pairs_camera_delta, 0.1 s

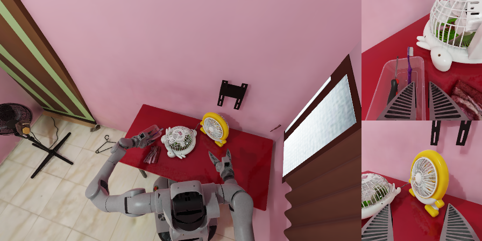R 263 215 1331, -9 -54 84, 99 -13 2, 119. L -227 149 1555, 48 -3 87, 55 79 -27, 27. Camera 1410, -3 -55 -83

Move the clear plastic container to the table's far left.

L: position x=+1 y=+1 z=+4 rotation rx=+0.1 ry=+0.2 rz=+0.0 grip=-1
